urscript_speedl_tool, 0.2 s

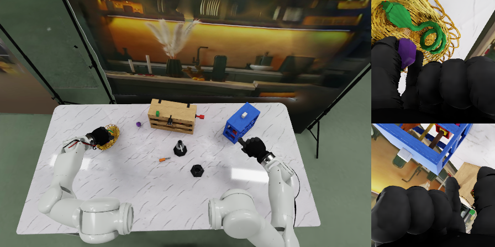R 317 1121 514, -45 83 32, 29 48 -83, 34, tips -5 -123 194, 0 -178 195, 10 -130 121, 20 -128 110, 29 -125 98. L -468 1239 591, -16 98 9, 53 1 85, 22, tips -39 139 183, -38 182 183, -16 137 116, -2 136 108, 9 134 100. Camera 1298, 0 87 50, 100 0 0

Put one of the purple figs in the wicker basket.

speedl(in_tool([0.000, 0.000, 0.000, 0.00, 0.00, 0.00]), a=5) # right
rq_move(154) # right
set_thumb([0.000, 0.000, 0.000]) # right
set_index([0.000, 0.000, 0.000]) # right
set_middle([0.000, 0.000, 0.000]) # right
set_ring([0.000, 0.000, 0.000]) # right
set_little([0.000, 0.000, 0.000]) # right
speedl(in_tool([0.004, 0.001, -0.002, -0.04, 0.00, -0.01]), a=5) # left
rq_move(155) # left
set_thumb([-0.036, -0.029, 0.005]) # left
set_index([-0.021, 0.024, 0.006]) # left
set_middle([0.000, 0.000, 0.000]) # left
set_ring([0.000, 0.000, 0.000]) # left
set_little([0.000, 0.000, 0.000]) # left
